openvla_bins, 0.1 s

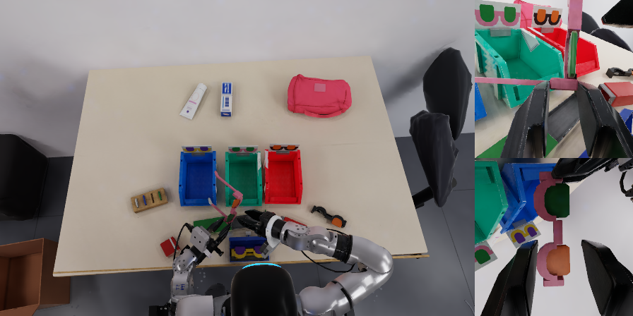R 19 161 872, -78 -19 59, -62 29 -73, 35. L -35 192 924, 67 -66 35, 74 52 -43, 21. Camera 1035, 0 -41 -91

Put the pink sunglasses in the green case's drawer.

124 126 130 131 128 128 54 128 128 128 128 128 128 0
